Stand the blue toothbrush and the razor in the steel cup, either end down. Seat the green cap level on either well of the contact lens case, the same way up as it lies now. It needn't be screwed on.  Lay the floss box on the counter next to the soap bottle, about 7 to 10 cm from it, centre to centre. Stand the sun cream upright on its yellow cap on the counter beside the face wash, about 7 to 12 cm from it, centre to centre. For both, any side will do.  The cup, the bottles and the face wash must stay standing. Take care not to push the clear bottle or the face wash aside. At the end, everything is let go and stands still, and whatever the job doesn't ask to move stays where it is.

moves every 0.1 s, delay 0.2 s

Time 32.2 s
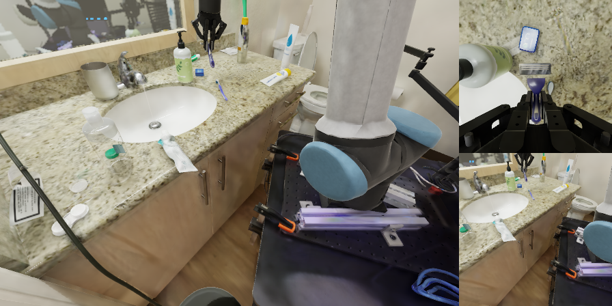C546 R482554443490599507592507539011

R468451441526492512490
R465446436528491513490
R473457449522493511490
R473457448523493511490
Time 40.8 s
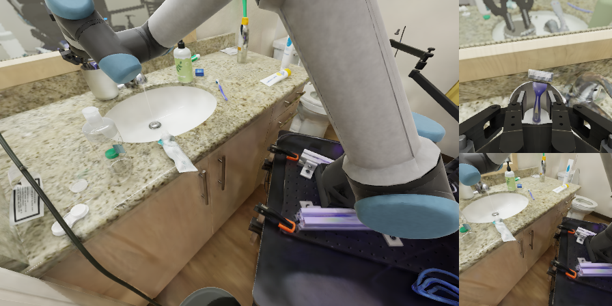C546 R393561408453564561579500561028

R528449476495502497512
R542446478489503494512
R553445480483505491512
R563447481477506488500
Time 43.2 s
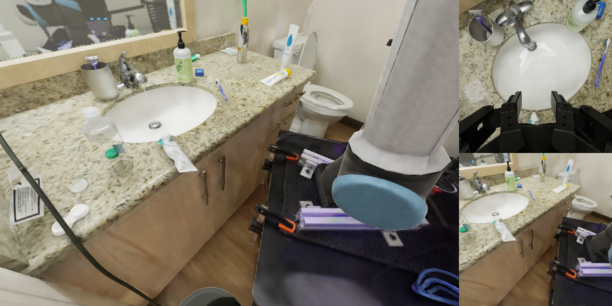C546 R449513393491599505591506542040

R525555547492503491500
R557606587482506484500
R555600580483505486500
R546580562486504489500
R571605573479506487500
R557582554483505490500
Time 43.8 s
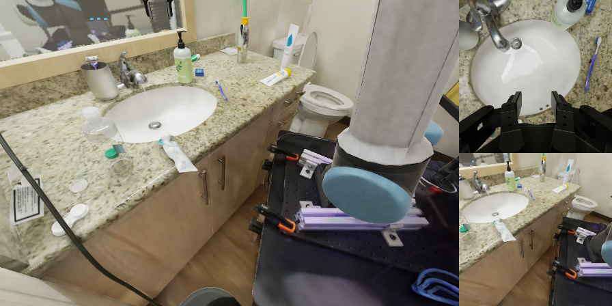C546 R459533411501600494592501538040

R589614567475507489500
R573590550479506492500
R589601549475507493500
R568575533481506495500
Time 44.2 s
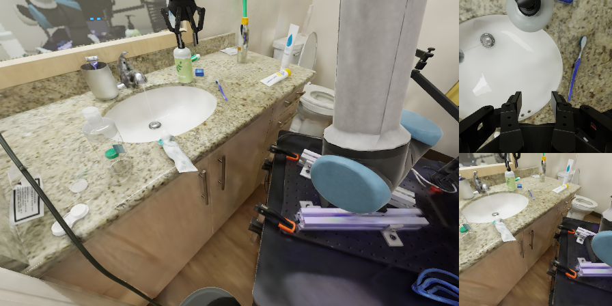C546 R475555426509597478594499534040

R562566525483505496500
R542546515488504497500
R527530508492502498500
R515519503495501499500
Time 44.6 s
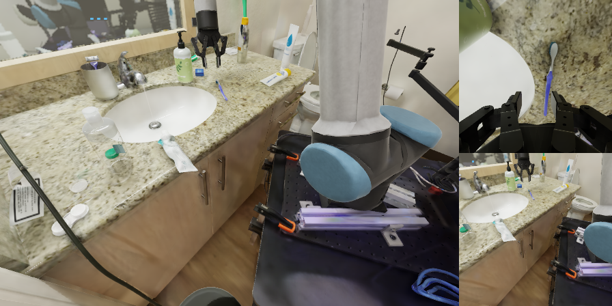C546 R492572435512592463596500530040

R508511501
R504507499
R502505499
R501504498
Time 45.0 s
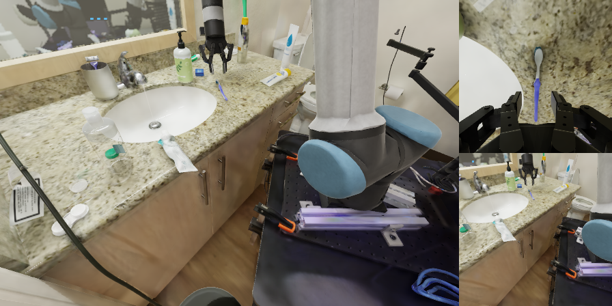C546 R495576436512591460596500529040

R501503499
hold
hold
hold
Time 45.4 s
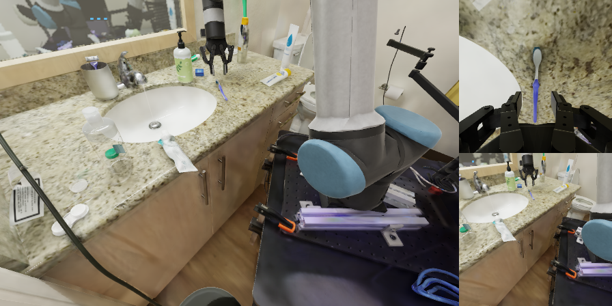C546 R496577436512590459596500529040

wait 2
R500509497501501500500
R502529489501503500500
R504538485500504500500
R503533486500503500500
R502523490
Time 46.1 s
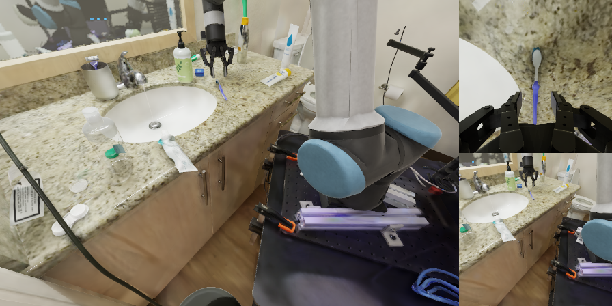C546 R496582434512591459596500527040

R501513494
R501507497
R500503498
hold
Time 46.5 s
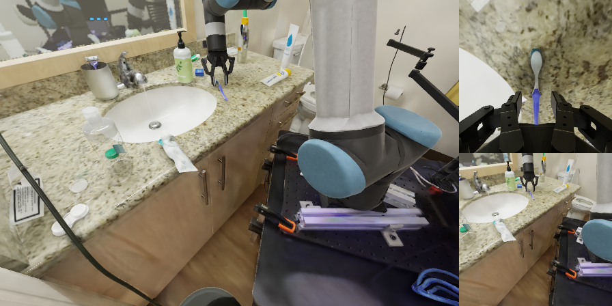C546 R497586432511591459597500526040

hold
hold
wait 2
R500500500500500500460
R500500500500500500460
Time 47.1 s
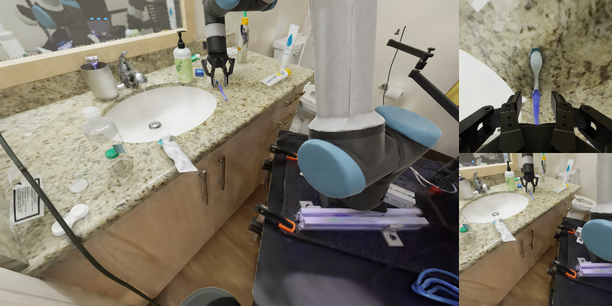C546 R497587432511590459597500526040

R500500500500500500460
hold
R500500500500500500472
R500500500500500500487
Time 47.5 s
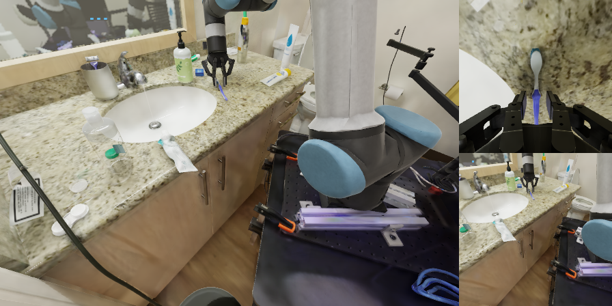C546 R497587432511590459597500526013

R500500500500500500488
R500500500500500500488
R500500500500500500488
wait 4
R500495500
R500491500
R496479497502499501490
R492468494504498503490
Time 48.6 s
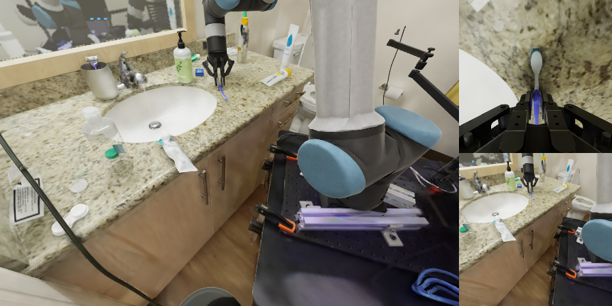C546 R497586432511590459597500526012

R480458485510496506490
R469450477515493510490
R458447467520491513490
R451445460523489515490
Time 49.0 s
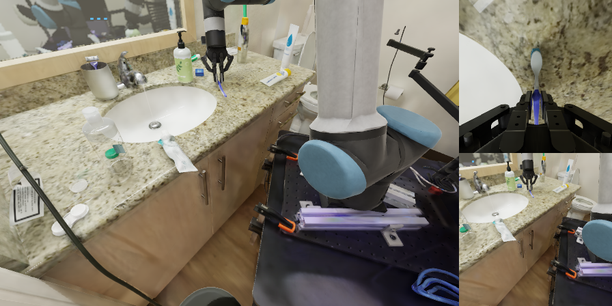C546 R493578429508593465596502529012

R446445456525488517490
R458457465520491513490
R456457464520490514490
R454456462521490514490
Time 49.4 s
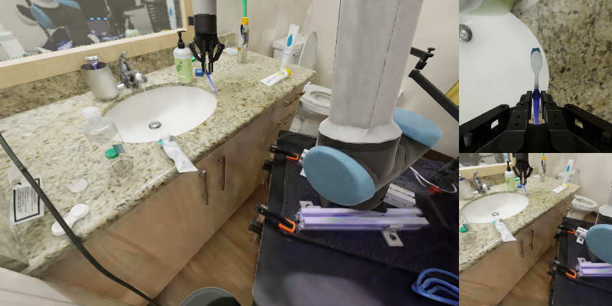C546 R482567420500598481593507537012

R449452458523489515490
R445448455525488517490
R443446452527487517490
R457458463521490514490
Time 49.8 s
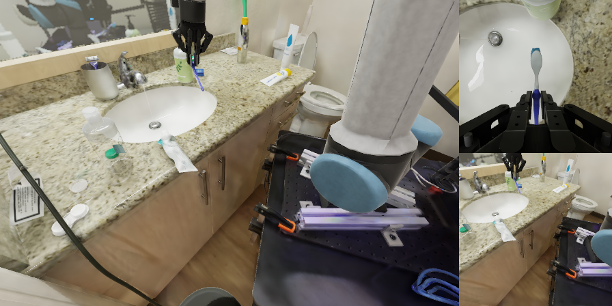C546 R471557411489599498588510546012

R459459464520491513490
R460460465519491513490
R465465470517492511490
R469469474514493510490
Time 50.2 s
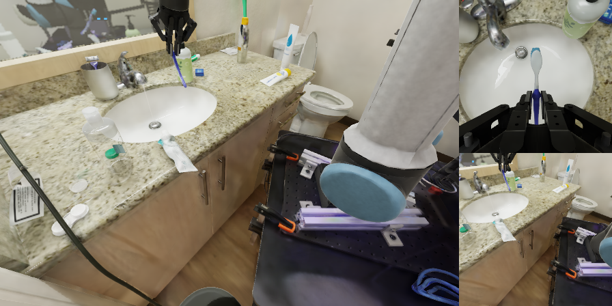C546 R460547402477596514582511556012

R479478482510496507490
R487485489506497504490
R494491494504499502490
R497494497
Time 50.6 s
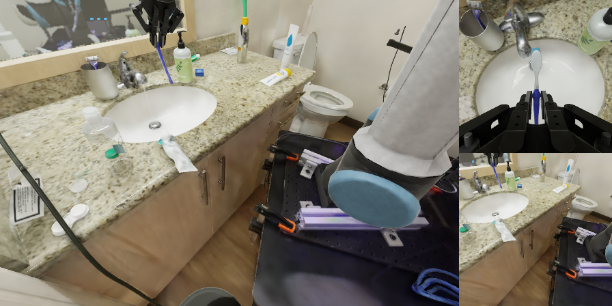C546 R453540396468592523578511561012

R499496498
R500497499
R500498499
hold
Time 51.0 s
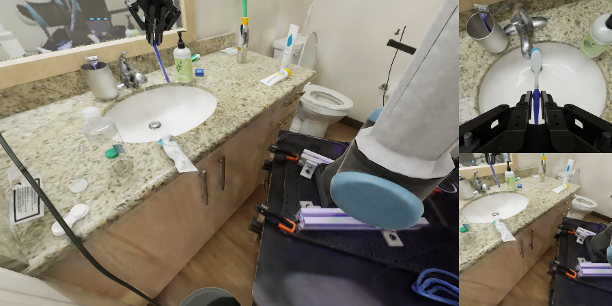C546 R452539395468591525578511562012

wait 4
R492498505501499501490
R470493515506496504490
R438487529513492508490
R403481540520489513490
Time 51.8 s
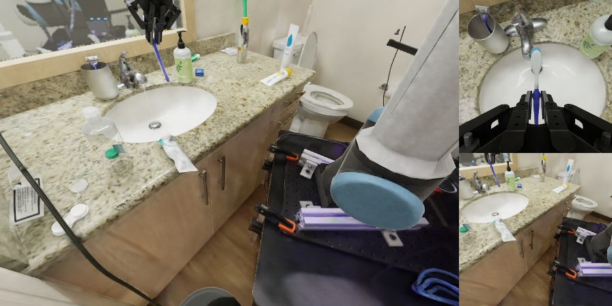C546 R451539396467591525578510562012

R375477546526486517490
R396482536522489514490
R389483532524488516490
R391486525524489516490
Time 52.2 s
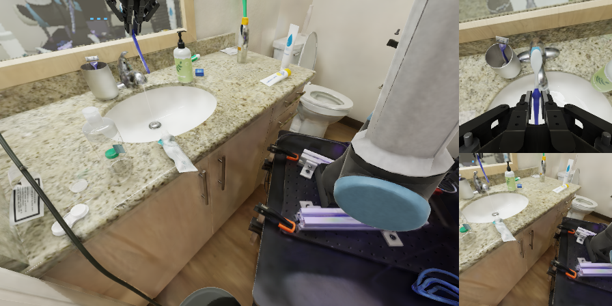C546 R428534405455582536570508571012

R396489519523490516490
R414493513519492513490
R440496508513494509490
R464499504508497505490
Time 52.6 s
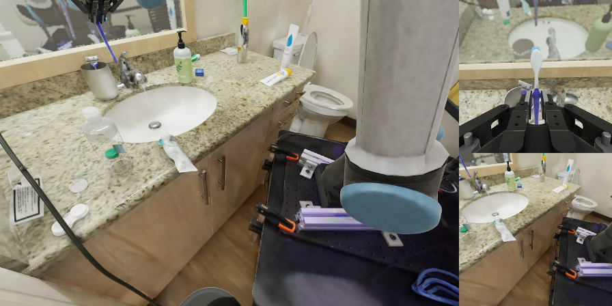C546 R401530411440565547563502578012

R481500502504498503490
R490501501
R495501501
R497501501
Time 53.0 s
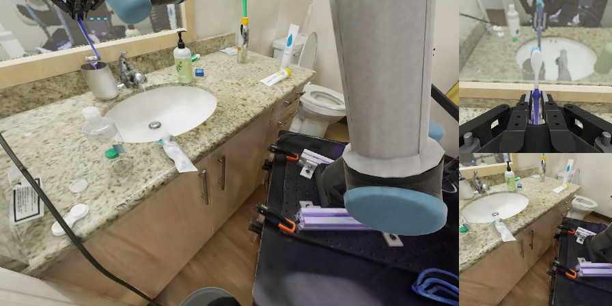C546 R395530411437561548561500579012

R498501501
hold
hold
hold
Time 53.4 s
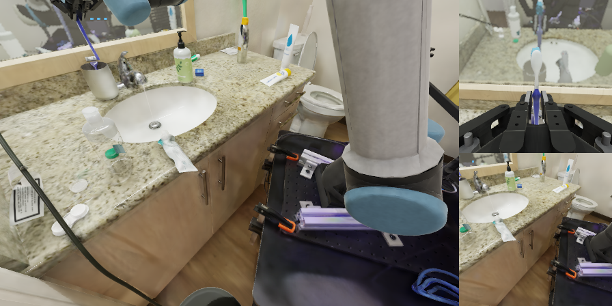C546 R394530411437561548561500579012

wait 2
R499518501
R498557502
R499594502
R502604501
R503584500
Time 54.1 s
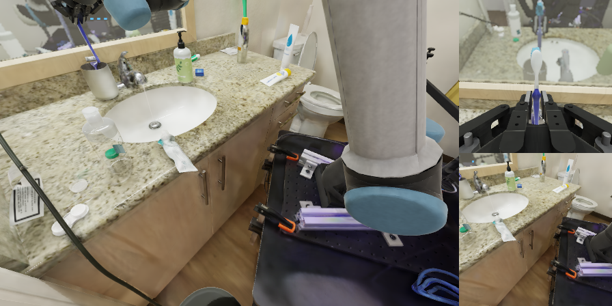C546 R394537412437561548561500579012

R504557499
R503532499
R503517500
R502509500
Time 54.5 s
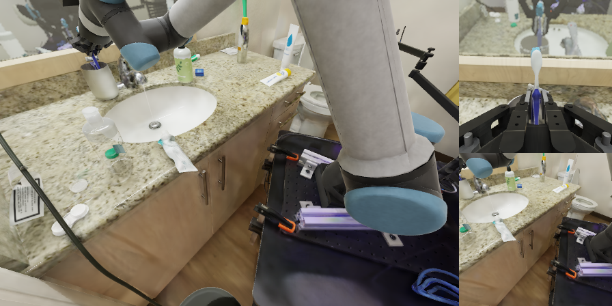C546 R394556411437560548561500580012

R502505501
R501503501
R501502501
hold
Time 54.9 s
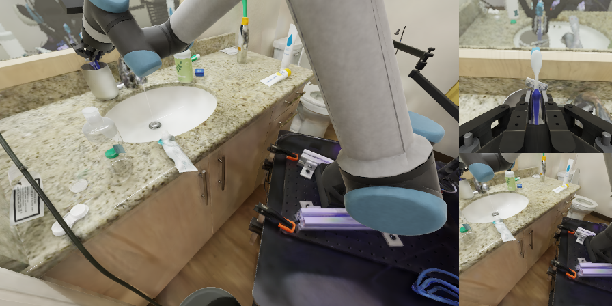C546 R394558411437561548561500580012

hold
hold
hold
R500499500500500500516
R500499500500500500516
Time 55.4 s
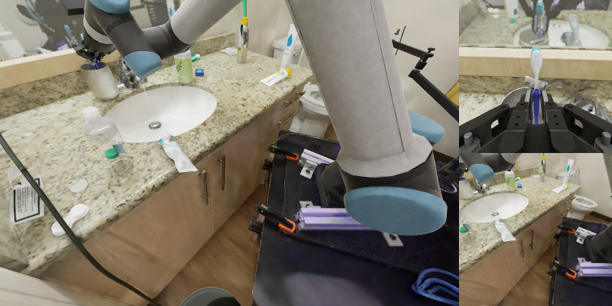C546 R394559412437561548561500579012

R500499500500500500516
R500499500500500500516
R500499500500500500511
hold
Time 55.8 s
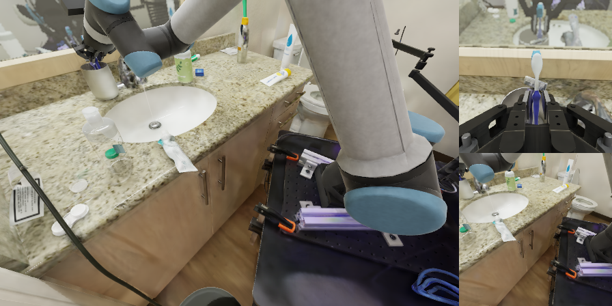C546 R394559412437561548561500579028

hold
hold
hold
hold
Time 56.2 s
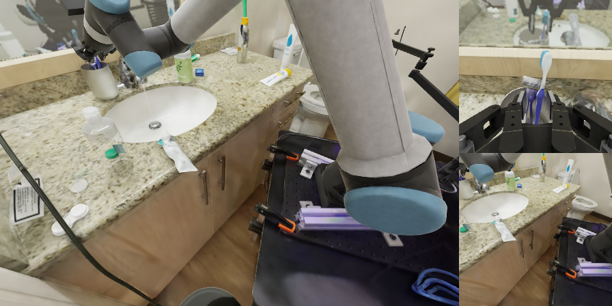C546 R394559412437561548561500579028

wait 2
R503494498
R506490495
R512478490
R518469485
R523457478498501498515
R525449471495502496515
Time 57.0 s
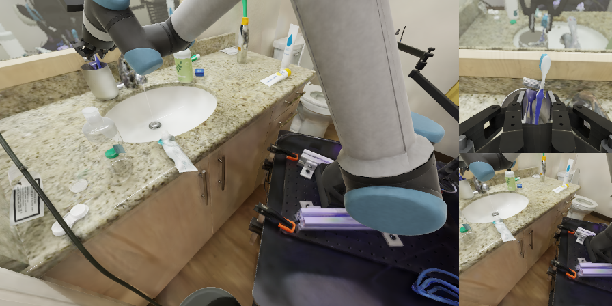C546 R396555411437561548561500579028

R526447460490504491515
R527448451485505486515
R527452444481507483505
R527454440478507480500
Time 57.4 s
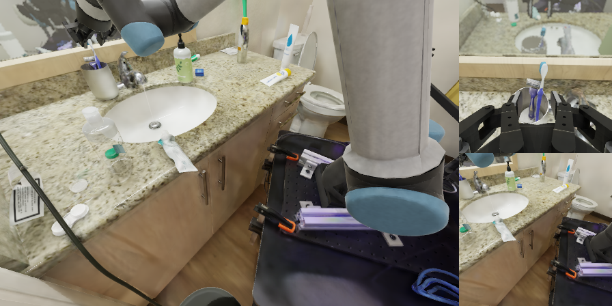C546 R403541402442568545563502578043

R524461446480507483500
R520468454483506485500
R514478468489504490500
R508486479493502494500
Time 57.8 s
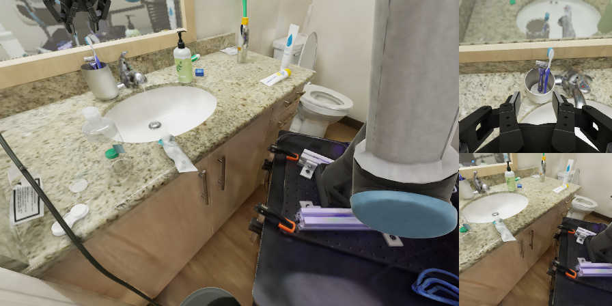C546 R408532391455581537568504574043

R504492488497501497500
R501496493
R500498496
R499499497
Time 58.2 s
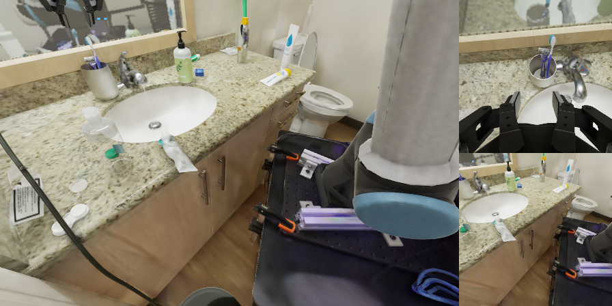C546 R410529386460585533569505572043

R499499498
hold
hold
hold
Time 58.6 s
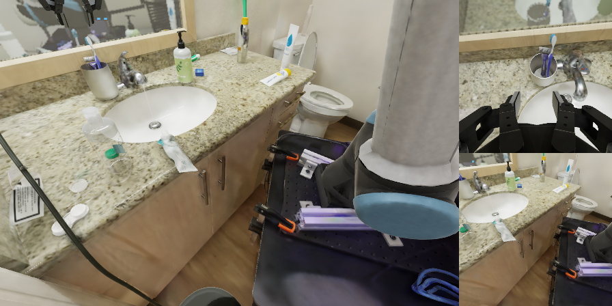C546 R410529386460585533569505572043

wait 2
R501510494497500498500
R503533477489501493500
R509565453479503486500
R519596425468506477500
R518585433473505480500
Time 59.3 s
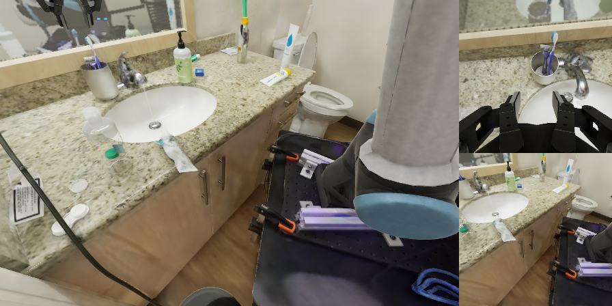C546 R411535381464589527570507571043

R530597415467508473500
R542600403465511468500
R536580421472510473500
R544577415471512470500
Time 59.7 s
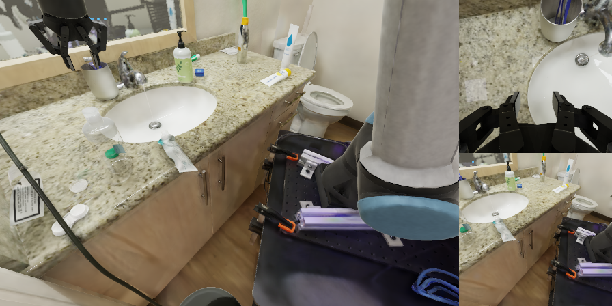C546 R417557361485599503576510564043

R546566420475512471500
R541553432479511474500
R532538451485508481500
R521524469491505487500
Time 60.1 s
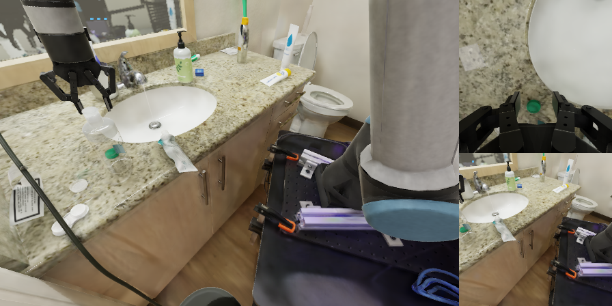C546 R426571345505599485583505556043

R512515483495503493500
R507509491497501496500
R504507495
R503506497
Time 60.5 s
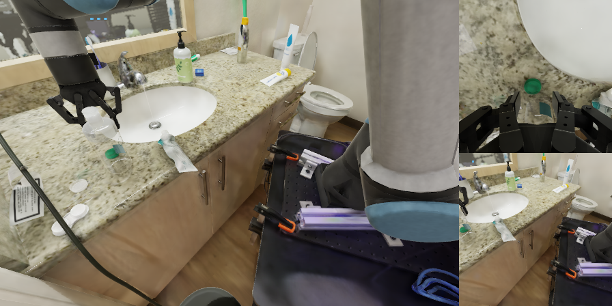C546 R430576338513597477585501553043

R503505498
R502503499
R501502500
hold
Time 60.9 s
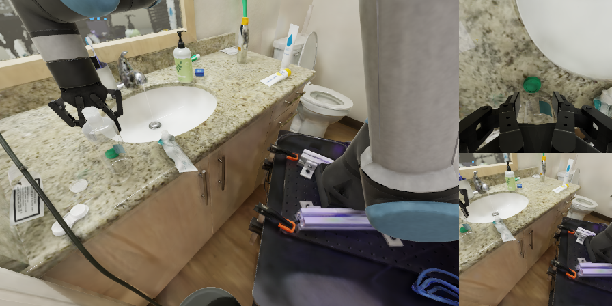C546 R431577337515596476585500552043

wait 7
R498509498
R497528492
R497538489
R498535489
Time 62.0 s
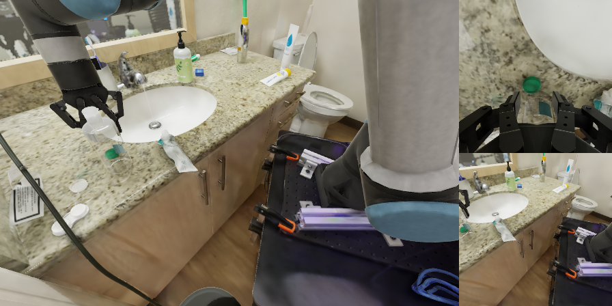C546 R431580337514596476585500553043

R499526491
R500516494
R501509496
R501504497
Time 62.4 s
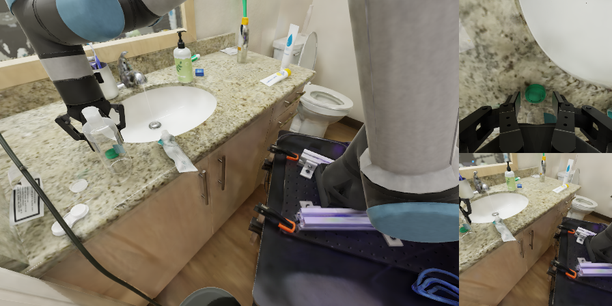C546 R430586335514596477585500553043

hold
hold
R500497501
R500497501
